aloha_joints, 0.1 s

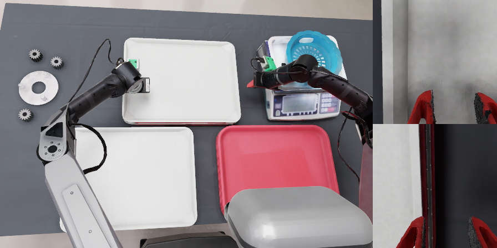R joints 29 149 -103 -4 -62 50, 570 -187 110, 17 29 -94, -4 -95 -31, 24. L joints -27 149 -102 22 67 -51, 582 248 80, 27 -5 -96, -3 -100 4, 24. Camera 183 206 1010, 27 -14 -95, -7 -99 13
[-0.475, 2.604, -1.773, 0.389, 1.171, -0.885, 0.24, 0.513, 2.593, -1.792, -0.071, -1.081, 0.871, 0.24]

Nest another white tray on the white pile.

[-0.484, 2.625, -1.838, 0.368, 1.167, -0.832, 0.26, 0.507, 2.634, -1.857, -0.054, -1.069, 0.835, 0.25]
